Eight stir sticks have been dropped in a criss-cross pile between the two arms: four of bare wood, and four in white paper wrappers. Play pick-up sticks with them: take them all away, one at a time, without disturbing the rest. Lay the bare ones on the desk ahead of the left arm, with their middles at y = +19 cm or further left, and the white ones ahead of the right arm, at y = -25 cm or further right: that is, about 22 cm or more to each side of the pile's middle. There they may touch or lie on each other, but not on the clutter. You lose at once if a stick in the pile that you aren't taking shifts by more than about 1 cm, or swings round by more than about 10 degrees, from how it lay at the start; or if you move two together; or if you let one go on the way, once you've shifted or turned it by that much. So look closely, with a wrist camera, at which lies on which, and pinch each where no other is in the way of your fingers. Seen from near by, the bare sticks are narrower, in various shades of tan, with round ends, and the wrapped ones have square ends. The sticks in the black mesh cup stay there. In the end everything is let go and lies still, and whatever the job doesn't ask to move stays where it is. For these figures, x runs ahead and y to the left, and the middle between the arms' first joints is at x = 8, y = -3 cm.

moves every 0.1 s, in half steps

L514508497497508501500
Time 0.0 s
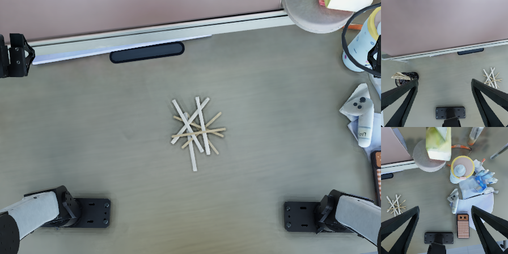C575 R593636323500590543600499501098 L415631326506586551600496495098

L528514495494516501500
L552528492492524502460
L567538488489528502460
L571540485491526503460
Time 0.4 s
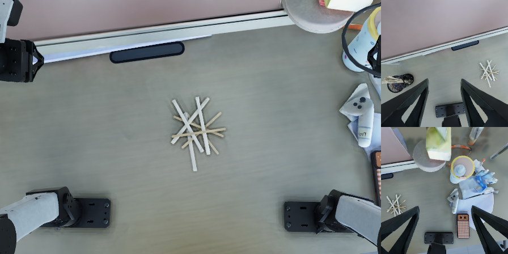C575 R593636323500590543600499501098 L424637325512589544598495482054

L569534484493524503460
L570532487496520502466
L568534489496520502485
L568536489495518504500
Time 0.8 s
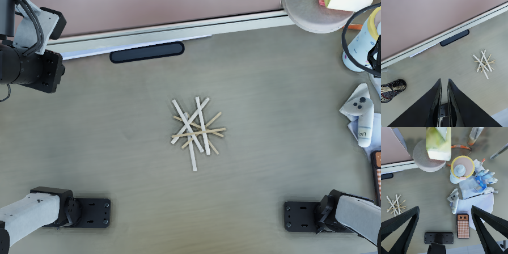C575 R593636323500590543600499501098 L437643323518591537594496466014

L568536489495518504500
L570536490495518504500
L570540490495518504500
L571544493494518505500
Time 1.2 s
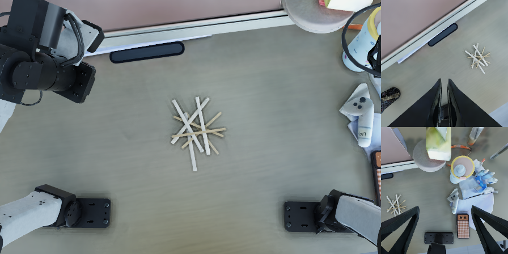C575 R593636323500590543600499501098 L451649321521592532588496453014

L571546493491518506500
L571546493491518506500
L571546493493518507500
L571546493493518507500
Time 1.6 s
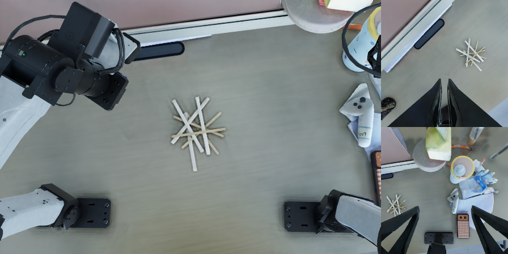C575 R593636323500590543600499501098 L464656320522594525581496442014

L572548491493518507500
L572548491493518507500
L572548491493520507500
L572546491494520508500
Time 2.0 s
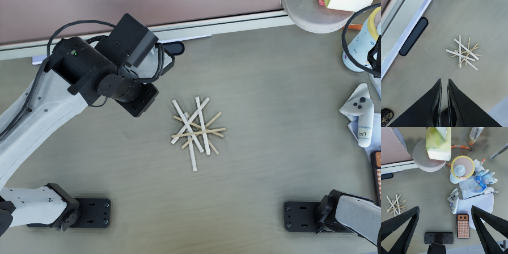C575 R593636323500590543600499501098 L478664318521596517573496431014

L573544492494520508500
L577538494495520507500
L580532499499522504500
L585526503502522501500
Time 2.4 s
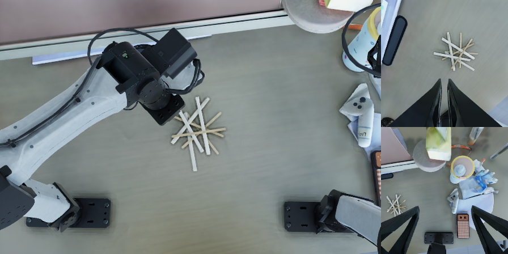C575 R593636323500590543600499501098 L490673315517598509564496423014

L584526502502524501500
L585528500501524503500
L588528499501526503500
L588530499501526503500
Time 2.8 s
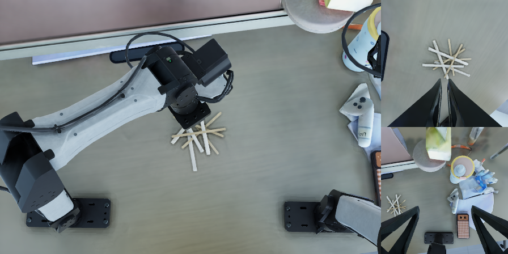C575 R593636323500590543600499501098 L503679313514599505553496415014

L586532498501528503500
L584536497499528504500
L583538496501528506500
L557526498501520503500
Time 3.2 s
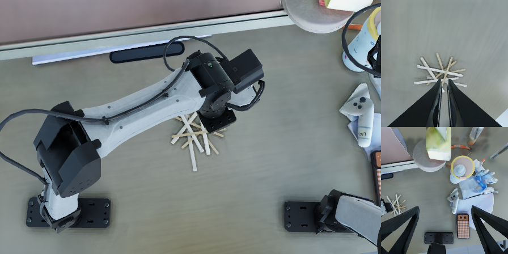C575 R593636323500590543600499501098 L517687312511599501541497409014

L547530498501522506500
L545530502501526506500
L545534502501526506500
L527538496500530507500
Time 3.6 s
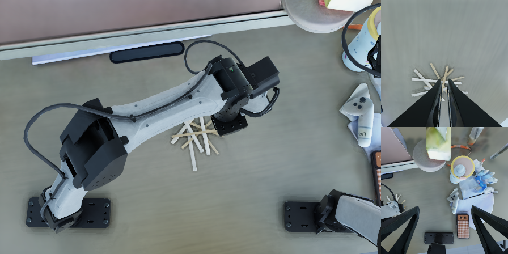C575 R593636323500590543600499501098 L523693311508600499531497405014

L513534499500528507500
L508528503501528506500
L508520503502522504500
L508518503502516504500
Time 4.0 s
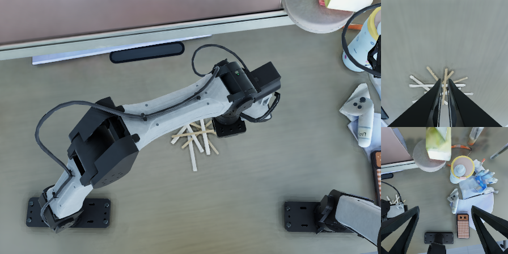C575 R593636323500590543600499501098 L524697310504600497521497402014

L506518502501512503500
L506520502502510501500
L504522501502510501500
L504520501502508501500
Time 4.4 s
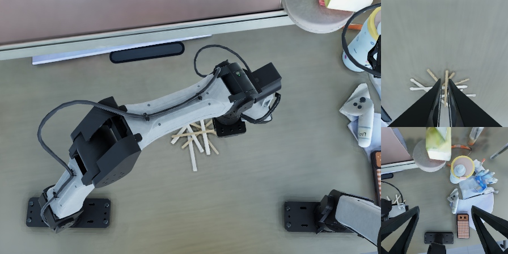C575 R593636323500590543600499501098 L524698311504600498517497401014

L499524497499506504500
L498526496
L498526496
L498522496
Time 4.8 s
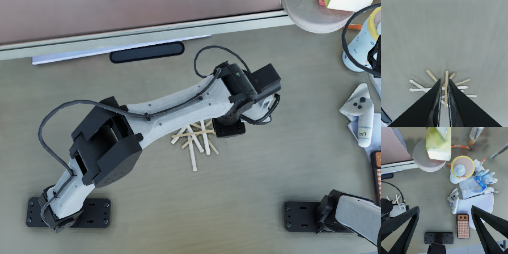C575 R593636323500590543600499501098 L524699311504600498516497401014

L499520497
L499520497
L499520497
L499518497
L499516497
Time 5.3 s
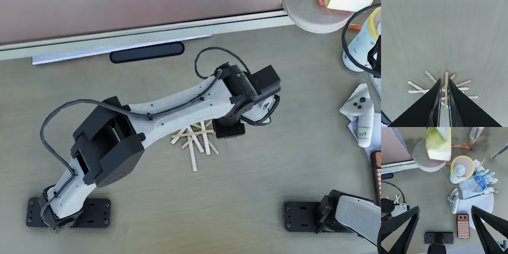C575 R593636323500590543600499501098 L524700311503600498515497401014

L501508498
hold
hold
hold
L504504498
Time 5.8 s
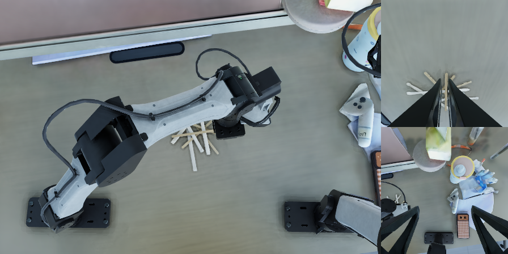C575 R593636323500590543600499501098 L524701310502600497515497401014

L508508496501500498500
L506510495
L503514495
L499516497
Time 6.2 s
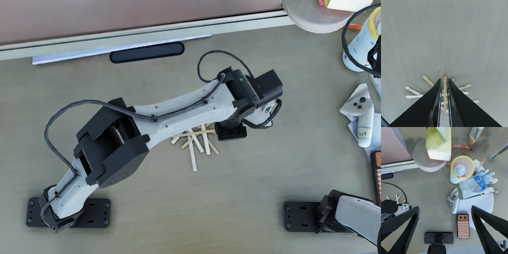C575 R593636323500590543600499501098 L526703310503600498513498401014

L498514499
L496512499
L498506499
L498504499
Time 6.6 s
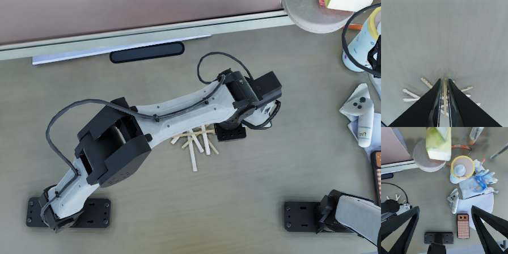C575 R593636323500590543600499501098 L526704310503600498513498401014

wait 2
L500506500
L500508500
L498510499
L498510499
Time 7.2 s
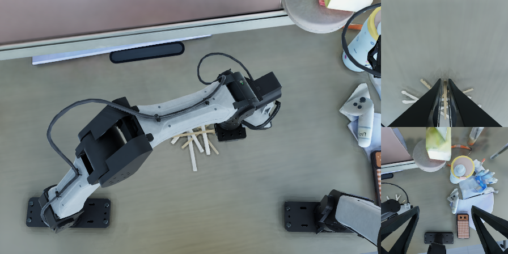C575 R593636323500590543600499501098 L526705310503600498513498401014

L498508499
L498508499
L498506499
hold
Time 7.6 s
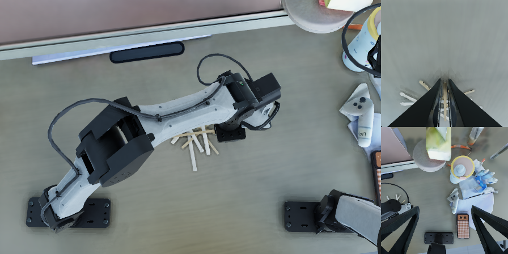C575 R593636323500590543600499501098 L526706310503600498513498401014

hold
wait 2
L498500499500498500495
L498500499500498500495
L500500500500500500495
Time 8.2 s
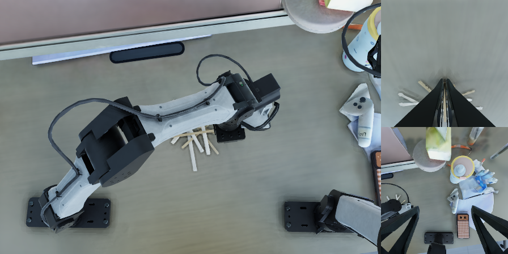C575 R593636323500590543600499501098 L525707309502600498514497401006

L502498501501500498495
L503486502501500496500
L505474503502500494500
L507454505504500491500
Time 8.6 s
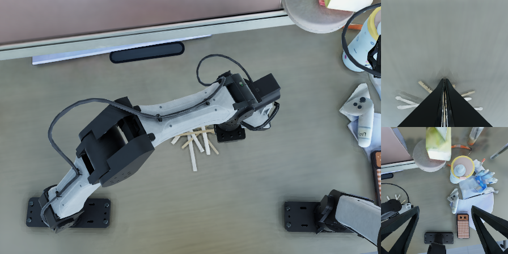C575 R593636323500590543600499501098 L525707310503600498514498401004

L511436505507500486506
L513422506510500482500
L514412507509500480500
L511428505509500484500
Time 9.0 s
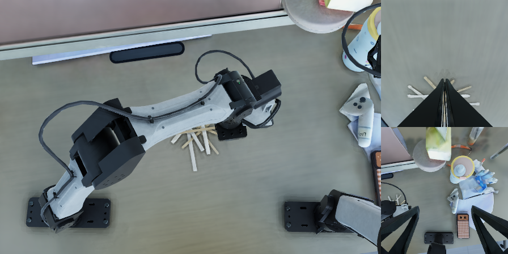C575 R593636323500590543600499501098 L527701310507600501514500401004

L507448505505500489500
L503462502503500492500
L503464502503500492500
L503464502503500492500
L503464502503500492500
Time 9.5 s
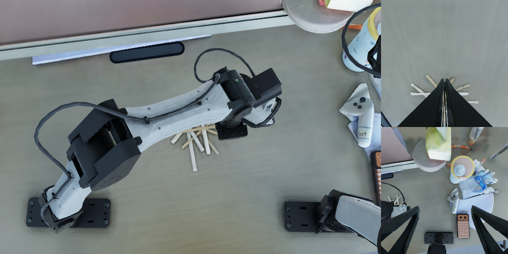C575 R593636323500590543600499501098 L527699310509600501514500401004

L503468502502500494500
L503476502
L503488502
L503494502
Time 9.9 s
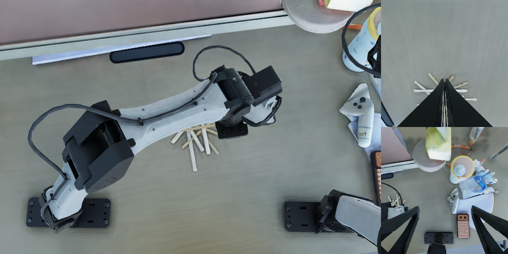C575 R593636323500590543600499501098 L527696310511599502514501401004

L505494503
L505494503
L505494503
L504496501
hold
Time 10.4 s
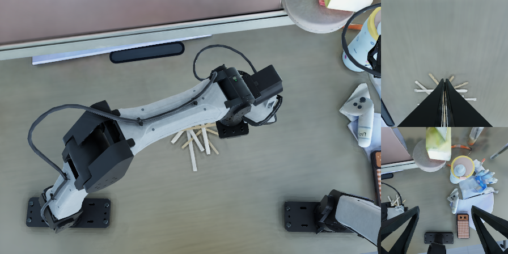C575 R593636323500590543600499501098 L528695311512599503514501401004

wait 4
L482500502
L464500502
L432504500498500503500
L415508505
L403514507495502507500
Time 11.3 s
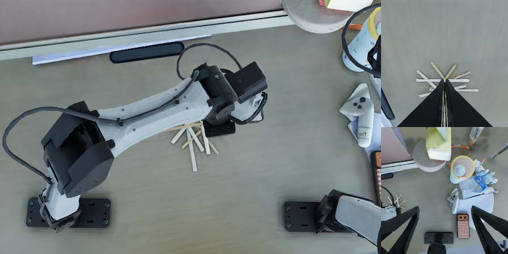C575 R593636323500590543600499501098 L518693311511599503515502401004

L433516503497504505500
R492506497497500501500 L435518499497504505500
R483512493496498499500 L425520497495504504500
R475516490496498499500 L406518499494504505500
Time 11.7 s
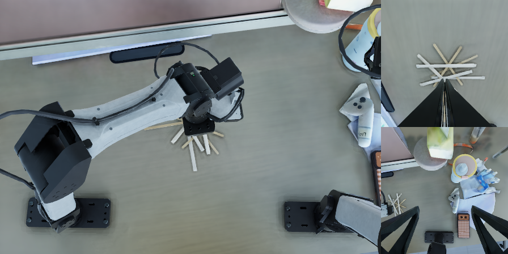C575 R592638323499591541600500503098 L507693312510600503515501401004

R480510491 L427514501495504504500
R467512485497500501460 L431516499496504502500
R453520480496500499460 L424520494495506504500
R441528477496500499460 L407520494494504505500
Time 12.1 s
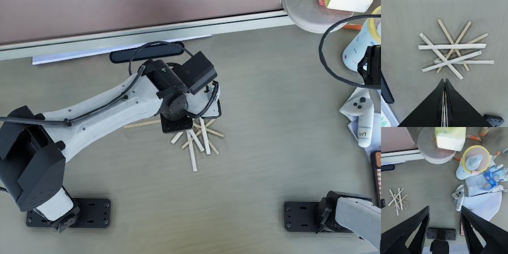C575 R584643320497593536600500507053 L495693313509600502516501401004

R458520483498504499460 L430518496495504504500
R458520483498506499472 L430518496493506503500
R450526481498506499491 L422522493493506503500
R438534477497504498500 L407522494492506504500
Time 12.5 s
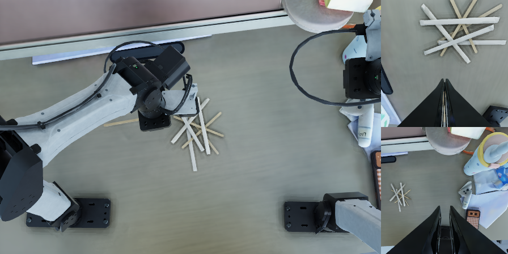C575 R575649316497595531599500511019 L482692314508600502517501401004

R458522483498508499500 L430520493493506503500
R460522485500510500500 L435532492493508503500
R454526483500508500500 L427544489492508504500
R441534477497506501500 L415552490492506504500
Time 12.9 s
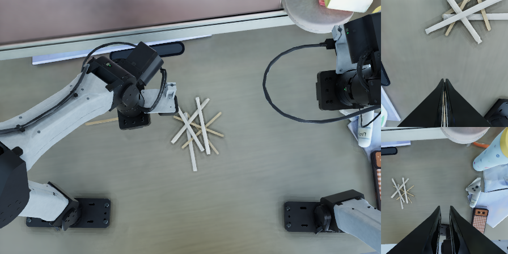C575 R566655312497596527599500512019 L471695316507600502517500401004

R457524485498508499500 L433542488493506503500
R457524485498508499500 L451548486493508503500
R450528485498508499500 L463558487493508503500
R438540481496506499500 L460568485491506503500
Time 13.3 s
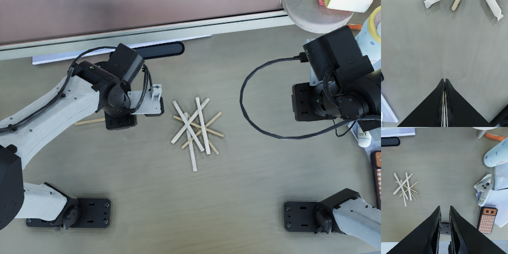C575 R556660308497597524599500514019 L464699317507600503516502401004

R456530489497508501500 L468558480489504505500
R455532488496508499500 L477550477488504504500
R447534485496506499500 L486544478488504504500
R435544482494504498500 L486546478487502505500
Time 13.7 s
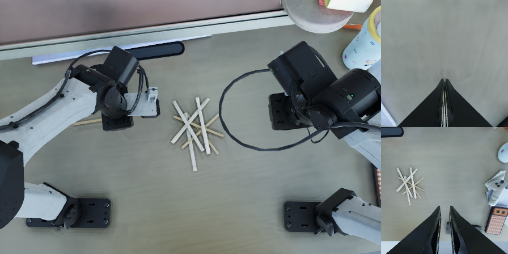C575 R547666305497598521599500516019 L462702317507600503514502401004

R456534487494508498500 L487542477488502504500
R456534487494508498500 L487540477488502504514
R445536484496506499500 L487536477488502504512
R433544481494504498500 L489534478488500504506
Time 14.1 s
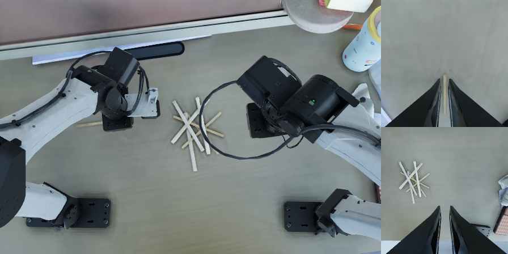C575 R538672302497599516599500517019 L462703317507600503514502401016

R452534484495506497500 L489534478488500504500
R452534484496506499500 L489532478488500504500
R444536483496504499500 L491524482491500503500
R433546478492502497500 L495512489
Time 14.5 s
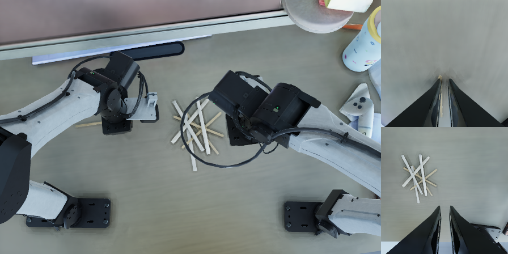C575 R529678299499599512598499518019 L460707315505600498514498401016

R451536483494504498500 L499506494
R448532484494504501500 L499498497
R438534481495502504500 L501492498
R427544476491500503500 L500488500
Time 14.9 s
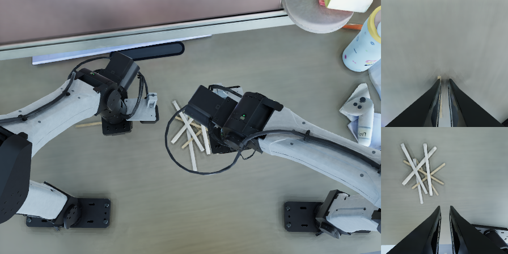C575 R521686295501600509598497519019 L460707314505600498514497401016

R439532483492502504500 L500486500
R440532485492502504500 L486466503
R434538486491500506500 L472446505
R443530488491500506500 L479446513507500497500
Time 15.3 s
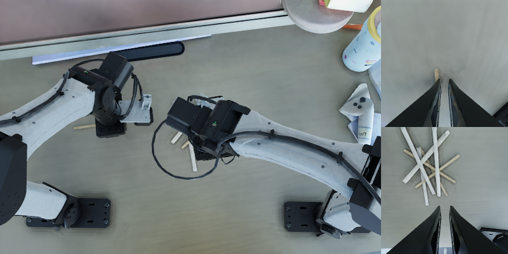C575 R514695292503600503598496520019 L456705312503600493515493401016

R465526491489500505500 L472442527512502493500
R473520496491498506500 L453442523511504495500
R478522500491498506500 L445444520509504497500
R486524500492498504500 L451450522512508496500
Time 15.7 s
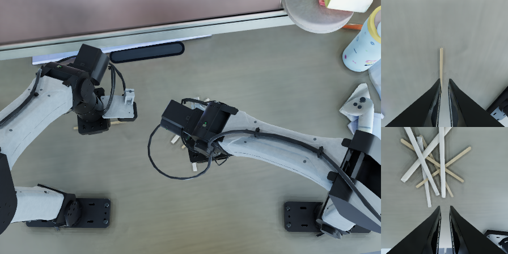C575 R511699291502600499598498521019 L447700313504600494517493402016

R489520498495496504500 L458456522512508496500
R498520496 L463462518509508497500
R501520496 L472464517508508498500
R499518497 L479466517508506498500
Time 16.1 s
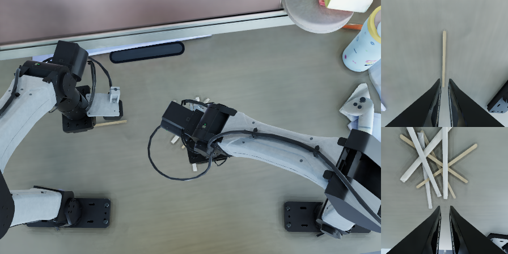C575 R511701291501600498598500521019 L441698313505600494516493402016

R498516499 L483466518511506498500
R498514499 L486468517511504498500
R501514498 L486468517510504500500
R500514500 L487470515508504498500
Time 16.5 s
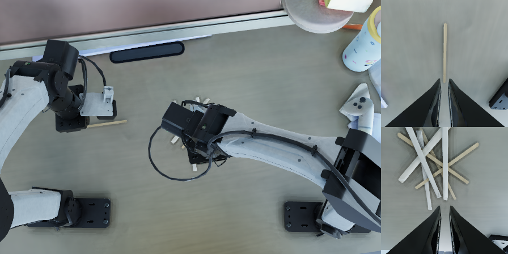C575 R511702291501600498598500521019 L437697313505600494515493401016

R500514500 L486468517508502498500
R498512499 L489470517510502500500
R498510499 L495470518510502500500
R498508499 L499472516510502500500
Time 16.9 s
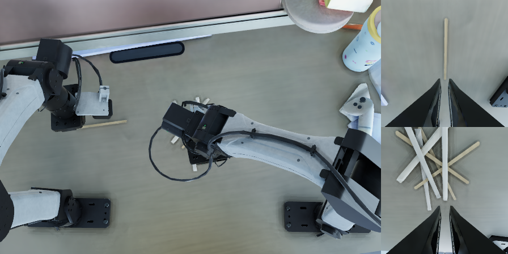C575 R511703291501600498598500522019 L435696313505600494514493401016

R498508499 L500474514510502500500
R498508499 L500474514510500500500
R500506500 L500474514508500498500
R500504500 L501480513507500500500
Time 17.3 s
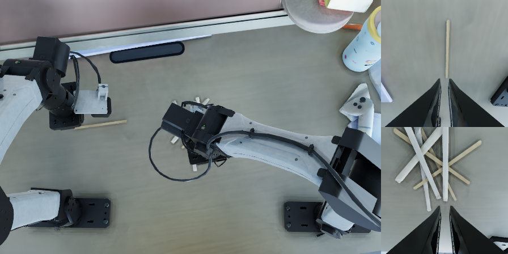C575 R511703290501600498598500522019 L435694314506600497514496401016

L502488508
L502496501
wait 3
R500490500
R500478500
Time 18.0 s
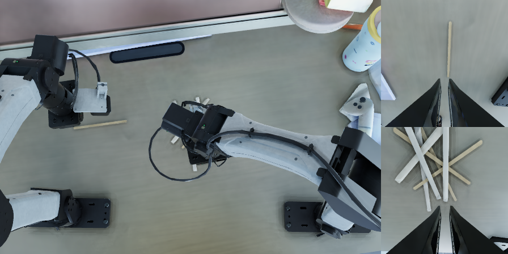C575 R511704290501600497597499522019 L435693315506600498514497401016

R484460516498492499500
R465442534501482503500
R441454554503472507500
R442478553503468507500
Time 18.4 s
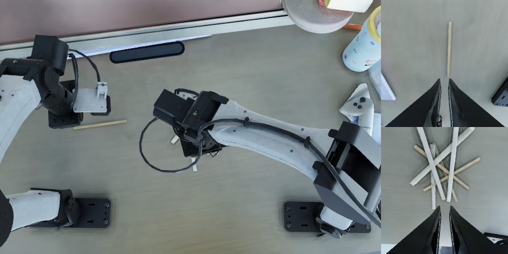C575 R506699295502600496595499530019 L435693315506600498514497401016

R460494538502472504500
R479506520501472503500
R486508510502472504500
R488512507502474504500
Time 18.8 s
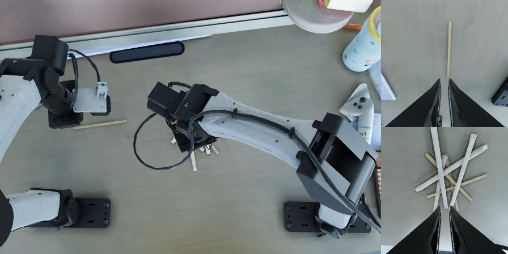C575 R503701298502600496591499542019 L435693315506600498514497401016

R493512503502480501500
R501516498500486500500
R502516497500490500500
R503516495498492499500
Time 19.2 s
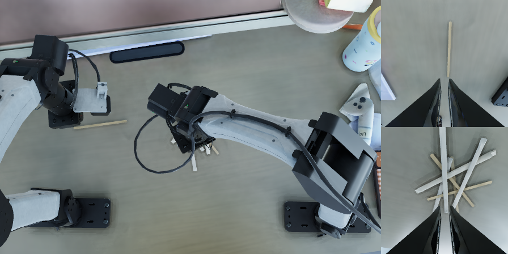C575 R503703298502600497587500549019 L435693315506600498514497401016

R502516497498494499500
R502516497
R502514497
R502508497
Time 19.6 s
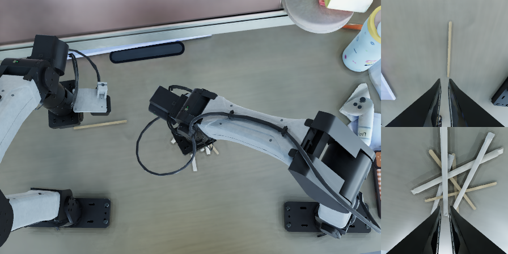C575 R503706298502600497586500551019 L435693315506600498514497401016

R501504498
hold
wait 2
R498504499
R500510500
